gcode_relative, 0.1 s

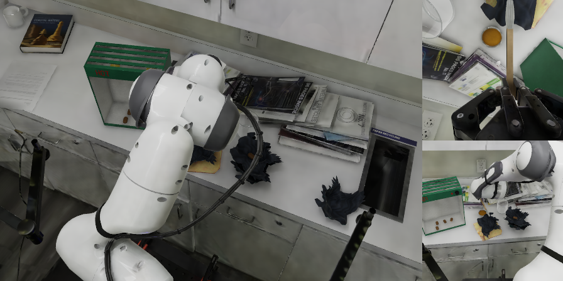R 705 213 182, 37 31 -88, -68 73 -3, 12. Camera -135 -285 1227, 52 28 -80, 47 -88 0

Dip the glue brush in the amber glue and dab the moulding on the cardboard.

G91 G1 X14.2 Y-15.7 Z6.1 A0.5 B-0.7 C-2.4 S0.2
